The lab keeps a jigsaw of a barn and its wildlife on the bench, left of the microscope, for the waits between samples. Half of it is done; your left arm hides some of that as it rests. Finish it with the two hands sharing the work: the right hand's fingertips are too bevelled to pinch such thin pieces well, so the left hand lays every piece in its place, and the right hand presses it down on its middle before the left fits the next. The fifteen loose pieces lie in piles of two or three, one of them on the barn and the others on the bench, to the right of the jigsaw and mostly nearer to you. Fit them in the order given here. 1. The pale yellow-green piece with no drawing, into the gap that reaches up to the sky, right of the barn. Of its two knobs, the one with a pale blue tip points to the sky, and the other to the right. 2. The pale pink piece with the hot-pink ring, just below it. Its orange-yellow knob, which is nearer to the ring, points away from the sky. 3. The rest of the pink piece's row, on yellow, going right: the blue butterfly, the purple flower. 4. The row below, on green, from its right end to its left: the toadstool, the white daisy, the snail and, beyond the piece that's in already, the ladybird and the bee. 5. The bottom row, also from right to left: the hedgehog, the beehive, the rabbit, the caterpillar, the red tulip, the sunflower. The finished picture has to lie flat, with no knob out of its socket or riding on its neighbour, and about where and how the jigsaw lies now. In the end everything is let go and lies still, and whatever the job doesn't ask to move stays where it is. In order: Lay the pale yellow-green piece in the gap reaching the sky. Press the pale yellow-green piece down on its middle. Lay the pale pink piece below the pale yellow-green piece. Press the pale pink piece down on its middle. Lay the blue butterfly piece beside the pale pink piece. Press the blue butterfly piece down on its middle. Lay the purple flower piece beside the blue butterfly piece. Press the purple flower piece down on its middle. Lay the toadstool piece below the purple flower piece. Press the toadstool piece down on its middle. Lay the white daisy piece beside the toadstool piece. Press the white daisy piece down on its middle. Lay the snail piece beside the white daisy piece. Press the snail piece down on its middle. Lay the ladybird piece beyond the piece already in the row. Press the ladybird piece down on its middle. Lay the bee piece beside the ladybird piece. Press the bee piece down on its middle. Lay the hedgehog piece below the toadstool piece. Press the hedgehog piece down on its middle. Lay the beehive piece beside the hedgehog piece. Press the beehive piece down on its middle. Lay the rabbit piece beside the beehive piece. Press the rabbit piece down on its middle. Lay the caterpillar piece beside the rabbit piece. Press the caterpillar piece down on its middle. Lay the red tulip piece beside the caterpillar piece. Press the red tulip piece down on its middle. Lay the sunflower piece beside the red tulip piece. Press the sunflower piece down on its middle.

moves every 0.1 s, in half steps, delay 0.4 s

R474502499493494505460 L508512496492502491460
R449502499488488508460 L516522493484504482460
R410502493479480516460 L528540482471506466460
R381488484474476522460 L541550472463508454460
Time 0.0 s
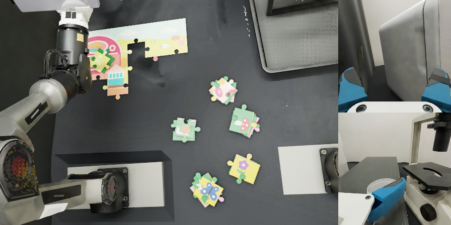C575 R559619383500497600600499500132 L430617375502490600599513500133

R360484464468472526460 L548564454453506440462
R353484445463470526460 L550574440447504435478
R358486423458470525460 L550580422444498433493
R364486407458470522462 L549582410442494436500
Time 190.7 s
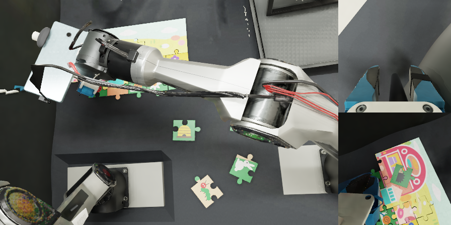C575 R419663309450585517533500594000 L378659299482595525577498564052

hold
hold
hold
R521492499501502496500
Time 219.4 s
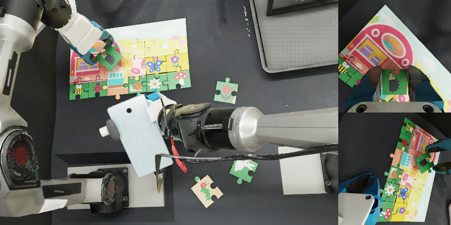C575 R454669293448580530471451582000 L426664328495599513568494573045

L499488504
L499490504
L497492503
L497494503
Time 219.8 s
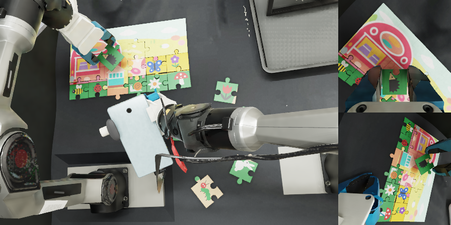C575 R454669293448580530471451582000 L427664328495599513568493573045

L497496503
L499496504
L499498504
hold
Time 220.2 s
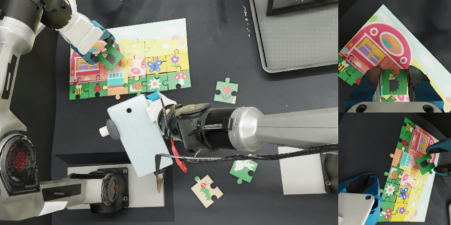C575 R454669293448580530471451582000 L427663328495599514568493573045

hold
hold
hold
R516498490492508504500
R531498482483516504500
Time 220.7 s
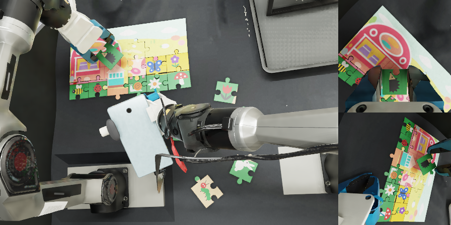C575 R454669293448580530471451582000 L427662328495599515568492573045

R558496465470526508500 L521492494504492498500
R574492452459536512500 L540484486507484495500
R586492441450542516500 L579482467509468489500
R588492438446548518500 L608486452510456485500
R585492436445550519500 L621496437508448481500
R579490433444550521500 L619500432508444478500
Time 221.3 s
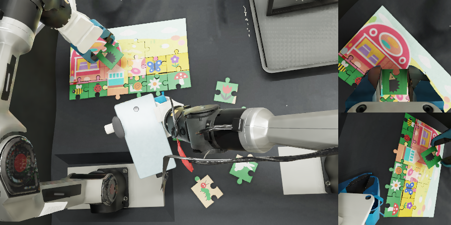C575 R459669289448581526480458589000 L428662328496599516567491574045

R566492440448546522500 L604506428506444477500
R554492448454542521500 L596510426506444477500
R537492465466532516500 L584516421502444478500
R525492476477524512500 L578520419499444479500
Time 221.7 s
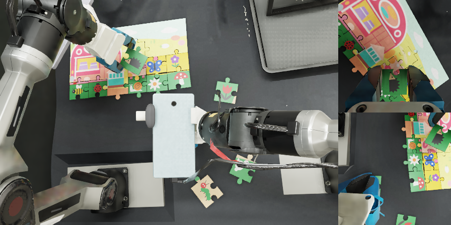C575 R474668279447584516506485599000 L445659320499598520548483586045

R512494489488514508500 L559524432496450483500
R507496498495508506500 L543528445492458488500
R502496501498504506500 L524530471488474498500
R499496502 L513534490486486504500
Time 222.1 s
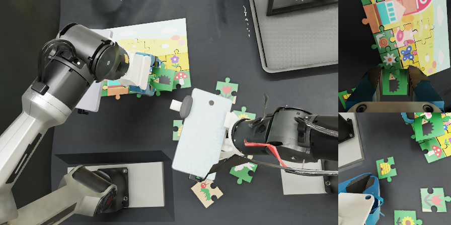C575 R483668270443582507528511595000 L461660306504598521517478596045

R499496504 L507534498484494507500
R501496506 L506528499486498507500
R501496506 L506520499489500504500
R500498503 L503518500492500504500
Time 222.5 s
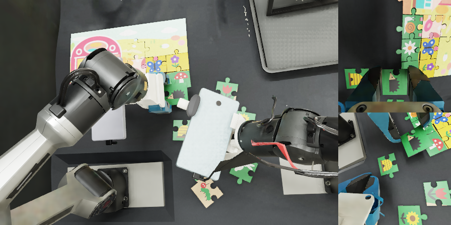C575 R484667268442581506531515594000 L467664298504598518495482598045

L500514500493500505500
L500510500495500503500
L500506500
L500504500
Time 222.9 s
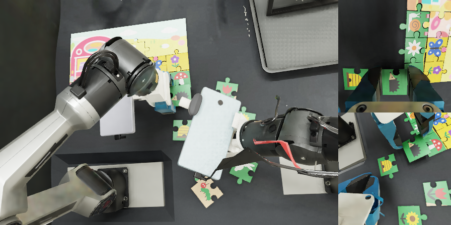C575 R484667269441580507531515594000 L469668298501599511495489599045

L498504499
L498504499
L498504499
hold
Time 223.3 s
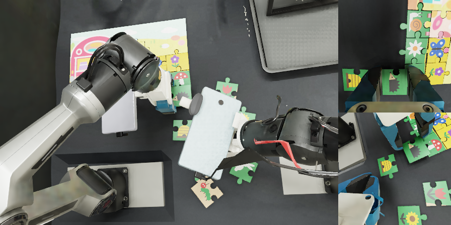C575 R484667269440580507532515594000 L469669298500600509495491599045

hold
hold
hold
L498506499497498500500
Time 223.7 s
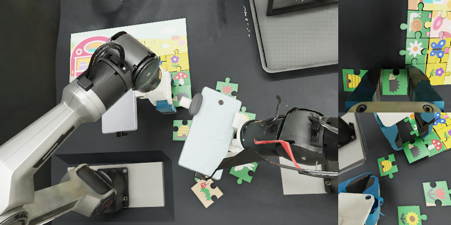C575 R484667269440580507532515594000 L469669298500600509495491599045

L498512499493498502500
L500512497493500502500
L501510498495500503500
L500506500
L502504501497500500500
hold
L502500501
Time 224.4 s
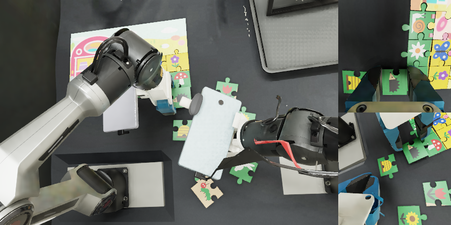C575 R484667269440580507532515594000 L469671297498600505494494600045

L500500500499500502500
hold
hold
hold
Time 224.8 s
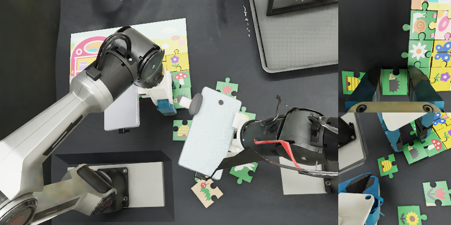C575 R484667269440580507532515594000 L469672297498600504494496600045

hold
hold
hold
hold
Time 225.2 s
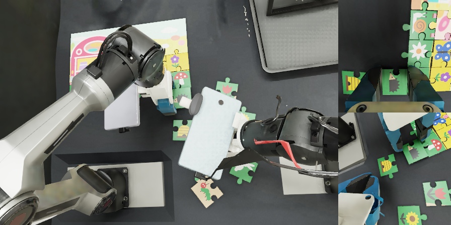C575 R484667269440580507532515594000 L469672297498600503494497600045

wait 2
L502494501507500498500
L502488501514502496500
L502490501514502496500
L502494504510502498500
L502502507503500500500
L502504507497500500500
L502506507
L505506507497500500500
L503504505497500500500
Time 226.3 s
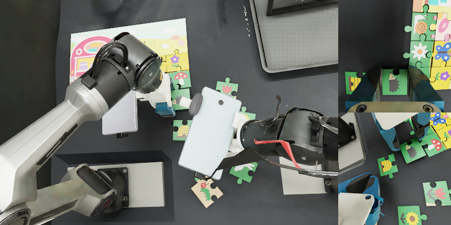C575 R484667269440580507532515594000 L468671296498600506495494600045

L505502504
L502502501497498500500
hold
hold
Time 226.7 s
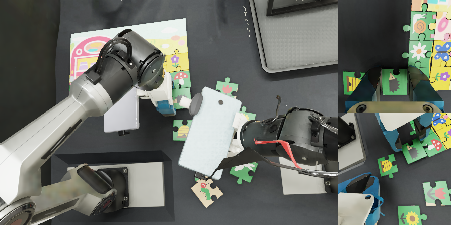C575 R484667269440580507532515594000 L468672297497600505495495600045

hold
hold
hold
hold
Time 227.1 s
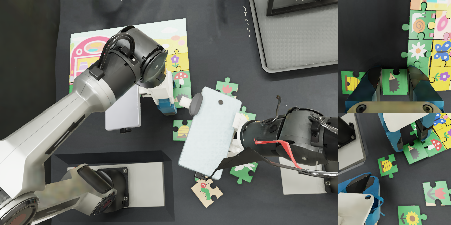C575 R484667269440580507532515594000 L469672298497600504494496600045

hold
hold
hold
L500500500498500499514
L501500498498500499506
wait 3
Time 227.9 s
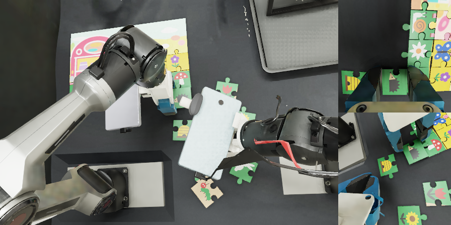C575 R484667269440580507532515594000 L469672298497600504494496600047

hold
hold
L502498501
L502494501501500498500
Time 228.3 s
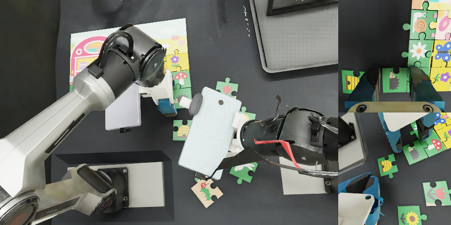C575 R484667269440580507532515594000 L469672297497600503494497600051

L502486504505500497500
L503478505508500494500
L497462519515494489500
L488450529517488486500
L455446551520470483500
L428448568521454481500
L395454576520440483500
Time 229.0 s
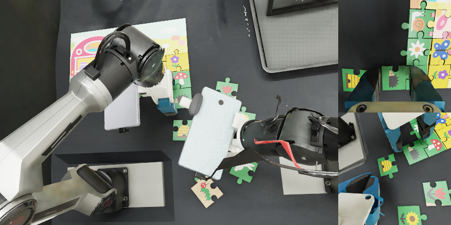C575 R484667269440580507532515594000 L469670298499600505494495600051

L376462574517434483500
L378472559514438486500
L387478549512444489500
L415484533511458493500
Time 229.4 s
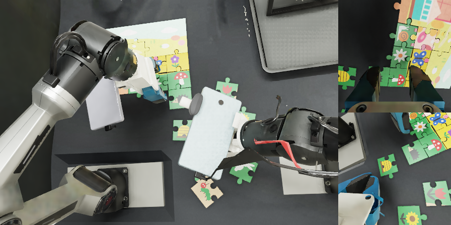C575 R484667269440580507532515594000 L461662306506599515475487596051

L437486526509470495500
L466488519509482495500
L486490514508490496500
L497492513507496498500
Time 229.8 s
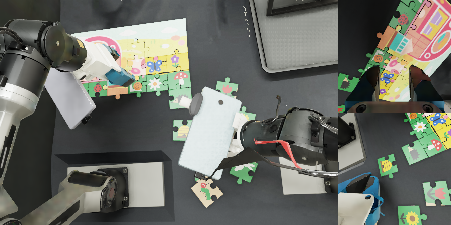C575 R484667269440580507532515594000 L441658314505598522443485581051

L501494511506498499500
L499494510506498499500
L499494510506498499500
L501494508
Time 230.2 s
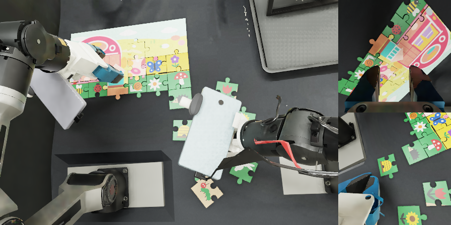C575 R484667269440580507532515594000 L435658316505597523435485574051

L499496504
hold
hold
hold
hold
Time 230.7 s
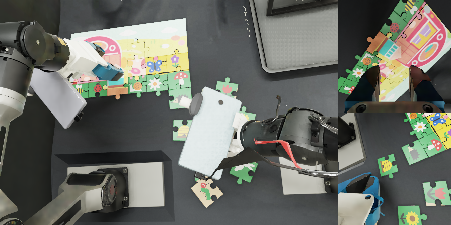C575 R484667269440580507532515594000 L435657317505597526435484574051

R486490514501502496500
R473482529502502494500
R453470560505504488500
R444468583507504482500
R446478609509506474500
R453490625510508469500
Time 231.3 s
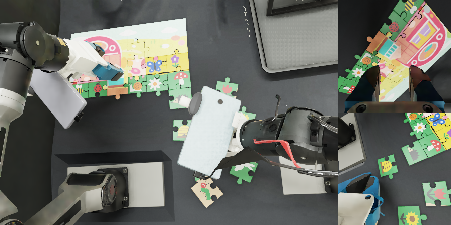C575 R483666270441580508532515593000 L435657317505596526435484574051

R475518617505510465500
R491542602501508464500
R506554562497506469500
R513556532495502475500
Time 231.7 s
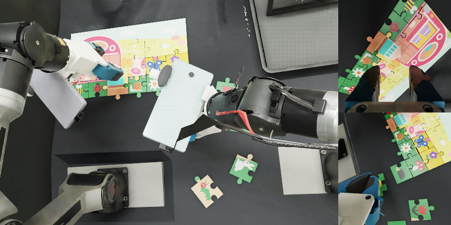C575 R473660284447584513537509593000 L435657317505596526434484574051

R515548510495500481500
R514542502494500485500
R511536499495500488500
R513534497496500489500
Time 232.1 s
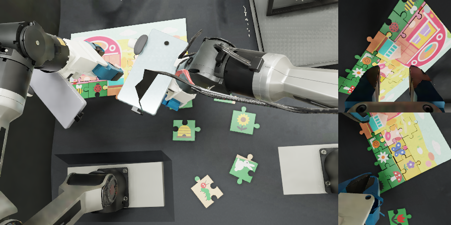C575 R470665299462591516542502591000 L435657317505596526434484574051

R513532497496500489500
R513530497498500490500
R513528497498500490500
R513524497496498492500
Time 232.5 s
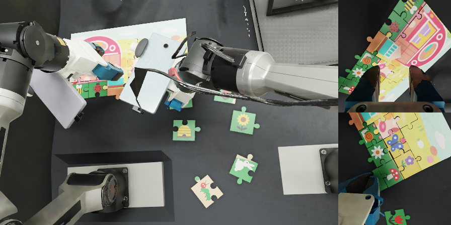C575 R472671299469594513542501591000 L435657317505596526434484574051

R511524496496498492500
R511524496496498492500
R513524497499498492500
R513524497499498492500
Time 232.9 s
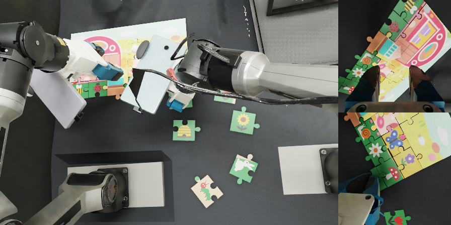C575 R473673299470595513543501590000 L435657317505596526434484574051

R514524496496498492500
R514524496496498492500
R507506498500498497500
R502490501502500501500
R499480502503500503500
R497470503505500507500
R492444506508500512500
R486420507510500519500
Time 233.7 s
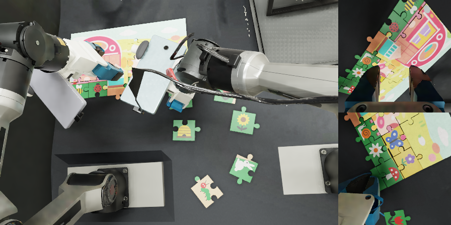C575 R473673299471595512543501590000 L435657317505596526434484574051

R488432505509500518500
R493454502507500511500
R497476500
R498484499
R497484500
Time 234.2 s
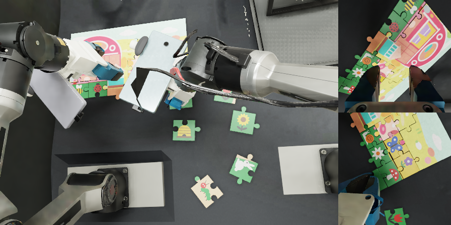C575 R472667300466593515542500591000 L435657317505596526434484574051

R497484500
R497486500
R498490499
R498494499
